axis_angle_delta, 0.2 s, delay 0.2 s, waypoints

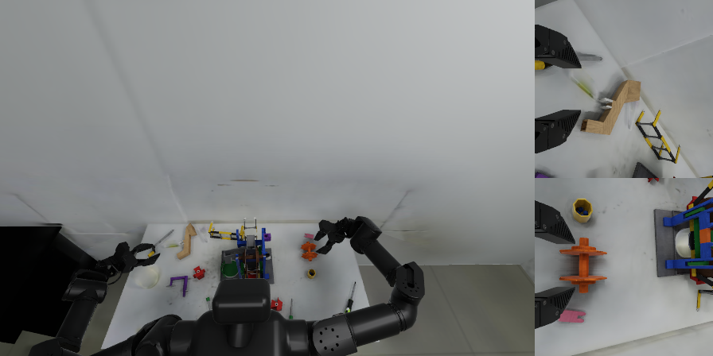R 437 -357 111, 1 42 -91, 100 -2 0, 62. L 423 484 105, 63 -46 -63, -68 -72 -15, 61. Camera -91 -56 1232, 67 -3 -74, -2 -100 2

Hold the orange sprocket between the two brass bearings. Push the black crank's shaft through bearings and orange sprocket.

right position: 0.0 0.0 0.0; rotation: 0.51 0.37 -0.78 0.5; gripper: 6.3
left position: 0.5 3.5 -1.7; rotation: -0.53 0.10 0.84 9.6; gripper: 6.1
